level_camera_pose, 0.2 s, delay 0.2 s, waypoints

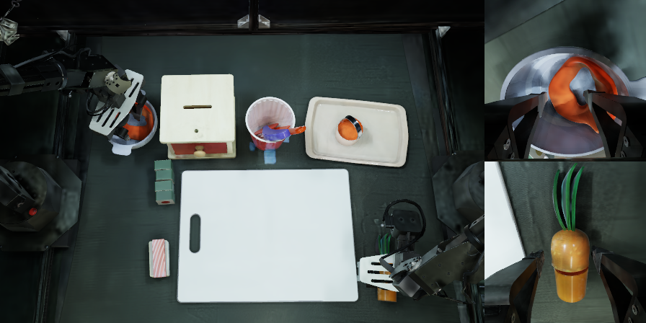R 282 966 87, 0 99 13, 100 1 -8, 51. L -249 966 406, -2 100 -5, 42 6 91, 43. Camera 991, 0 95 32, 100 0 0
R570742272500599513600501492051 L438741351498600495542506591043

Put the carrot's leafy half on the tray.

R571742272502599514600499491028 L437742350497600493542508590043
